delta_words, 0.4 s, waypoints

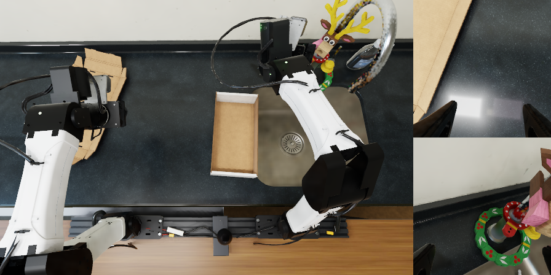R 243 567 429, 50 54 68, 87 -30 -40, 89. L -271 589 235, 0 91 42, 100 0 1, 60. Camera 780, -1 96 26, 100 1 0

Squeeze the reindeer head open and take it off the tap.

R right 40 up 15 near 18 tipaway 15 cw 14 tipleft 6 open 1 L tipaway 0 open 1
